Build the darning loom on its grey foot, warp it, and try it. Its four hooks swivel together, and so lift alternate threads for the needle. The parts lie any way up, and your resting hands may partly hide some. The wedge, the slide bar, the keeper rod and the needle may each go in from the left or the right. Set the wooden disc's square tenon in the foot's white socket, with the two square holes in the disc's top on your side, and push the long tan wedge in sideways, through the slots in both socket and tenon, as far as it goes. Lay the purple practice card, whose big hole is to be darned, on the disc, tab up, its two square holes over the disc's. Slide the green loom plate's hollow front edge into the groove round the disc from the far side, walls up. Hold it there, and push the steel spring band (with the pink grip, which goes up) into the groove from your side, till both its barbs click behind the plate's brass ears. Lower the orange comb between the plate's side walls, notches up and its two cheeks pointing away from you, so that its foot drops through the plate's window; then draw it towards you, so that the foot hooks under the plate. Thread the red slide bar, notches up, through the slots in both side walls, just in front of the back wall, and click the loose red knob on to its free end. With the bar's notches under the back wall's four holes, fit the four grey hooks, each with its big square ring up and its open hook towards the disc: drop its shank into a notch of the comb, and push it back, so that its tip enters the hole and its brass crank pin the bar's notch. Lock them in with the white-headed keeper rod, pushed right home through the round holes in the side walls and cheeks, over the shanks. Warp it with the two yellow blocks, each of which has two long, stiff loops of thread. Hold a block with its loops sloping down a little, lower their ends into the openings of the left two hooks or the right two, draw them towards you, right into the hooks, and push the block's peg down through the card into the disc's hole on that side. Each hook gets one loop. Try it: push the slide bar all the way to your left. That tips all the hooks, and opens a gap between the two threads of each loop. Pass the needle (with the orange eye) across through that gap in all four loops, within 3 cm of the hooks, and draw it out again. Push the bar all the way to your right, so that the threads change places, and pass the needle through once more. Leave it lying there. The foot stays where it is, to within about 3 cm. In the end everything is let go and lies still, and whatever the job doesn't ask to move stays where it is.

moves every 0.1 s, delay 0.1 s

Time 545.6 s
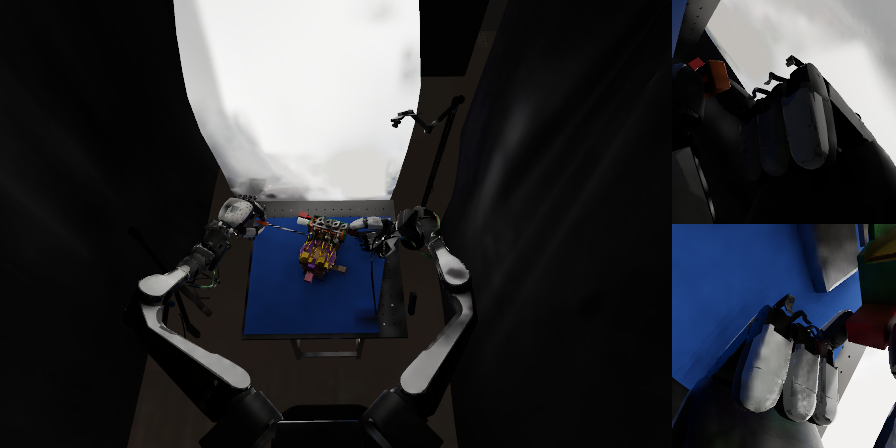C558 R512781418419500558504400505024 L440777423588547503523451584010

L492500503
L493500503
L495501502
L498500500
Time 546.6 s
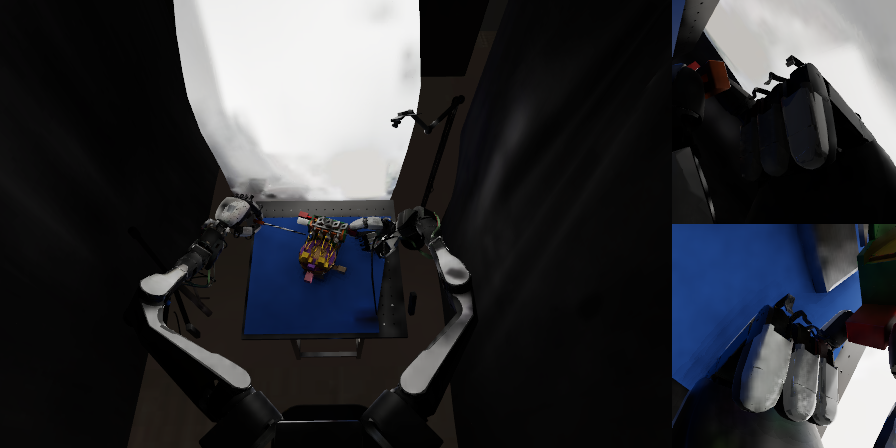C558 R512781418419500558504400505024 L438777424588548503523451584010

R508500497
R510500497
R511500497
R511499498
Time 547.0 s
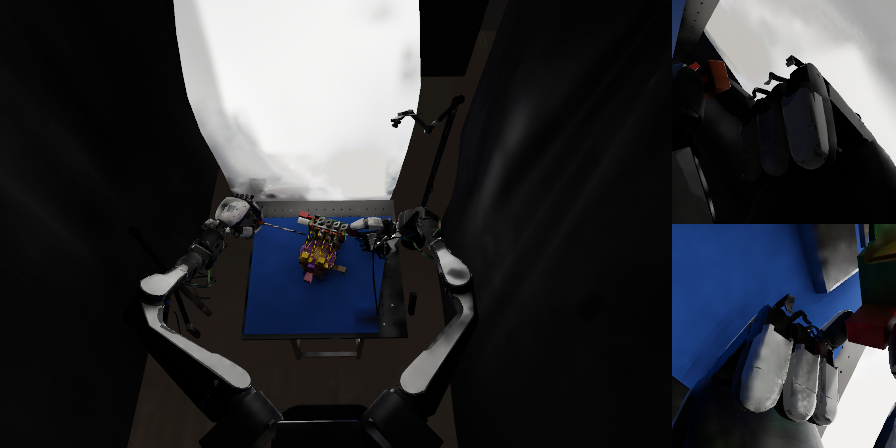C558 R513781418418499558505400505024 L438777424588548503523451584010

R511500498
R511500499
R510500499
R510500499
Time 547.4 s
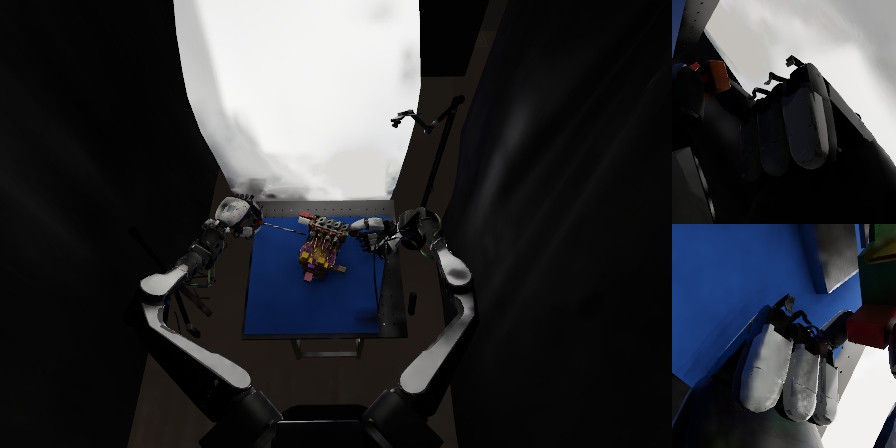C558 R513780417418499558505400505024 L438777424588548503523451584010

R510500499
R510500499
R508500499
R506500499
R505500499
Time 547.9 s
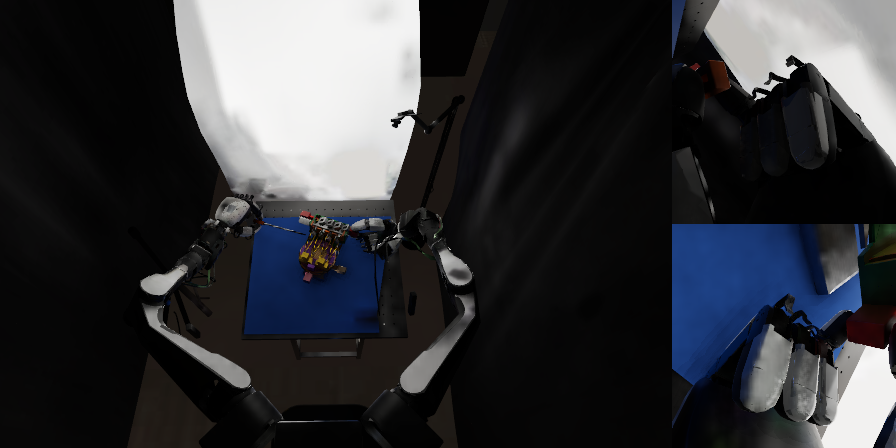C558 R514780417418499557505400505024 L438777424588548503523451584010

R504500500
R503500501
R503500502
R502500502
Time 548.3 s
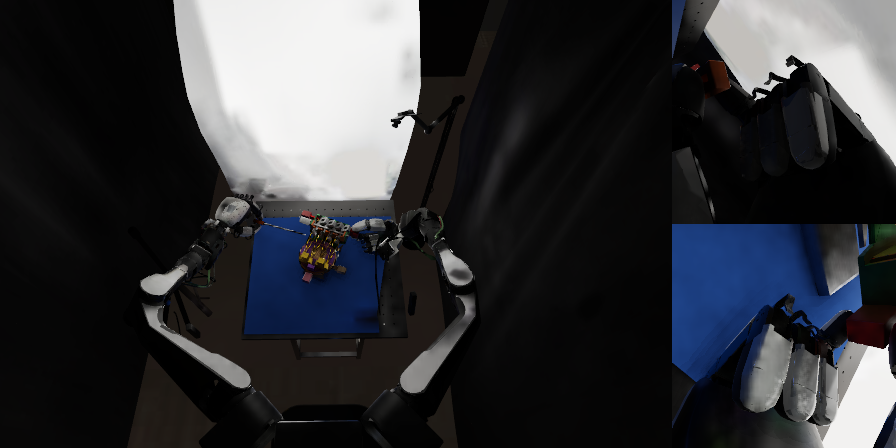C558 R514780416418499557505400506024 L438777424588548503523451584010

R502500502
R502500502
R501500502
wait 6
R498500502
R495500502
R495500502
R493501502
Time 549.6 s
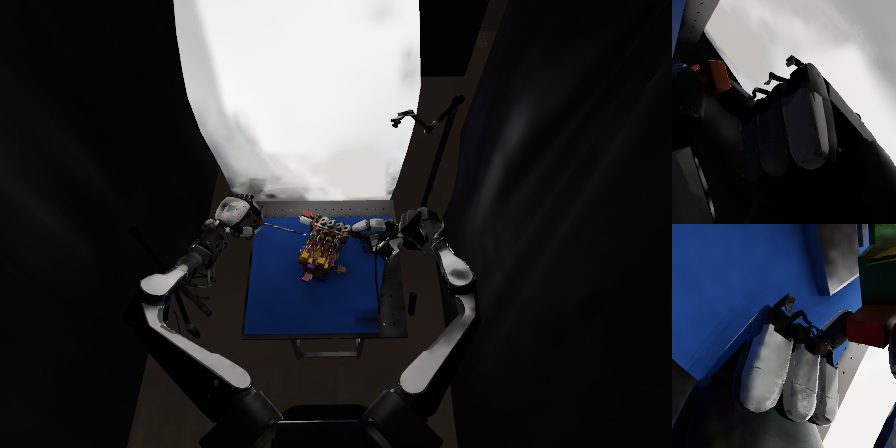C558 R514780416418500557505400506024 L438777424588548503523451584010

R491501503
R490501503
R489501502
R489500501
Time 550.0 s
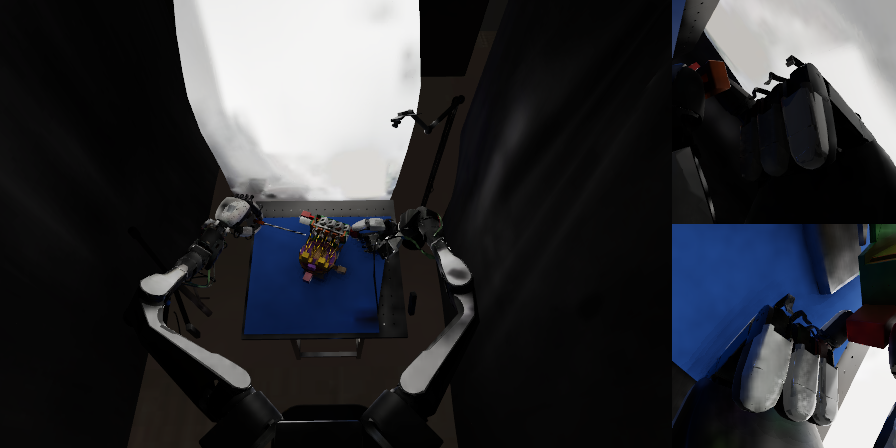C558 R514781417418501557504400507024 L438777424588548503523451584010

R489500501
R489500500
R489500500
R489500500
R489500500
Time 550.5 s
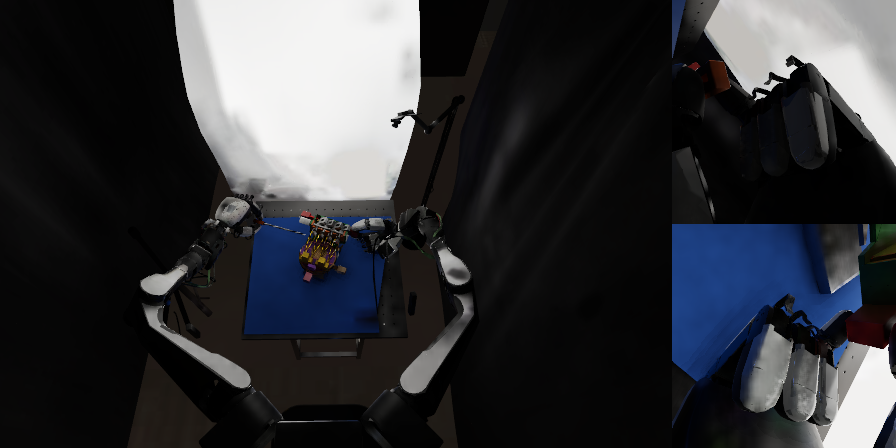C558 R514781417418501557504400507024 L438777424588548503523451584010

R490500500
R492499500
R494500499
R495500498
